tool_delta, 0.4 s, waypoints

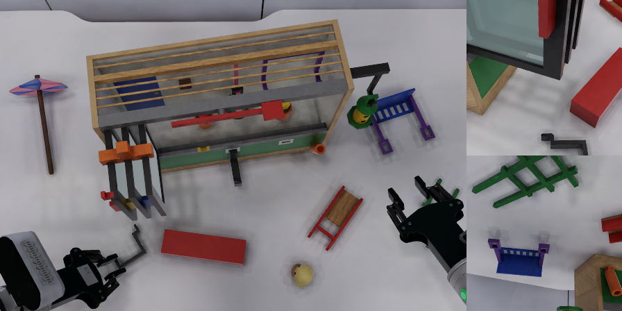R 244 726 169, -29 50 81, -91 11 -40, 34. L -191 829 77, 54 77 35, 55 0 -83, 18. Camera 868, 0 96 30, 100 0 0

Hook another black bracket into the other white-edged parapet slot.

R500500500500500500501 L508501521500500500499
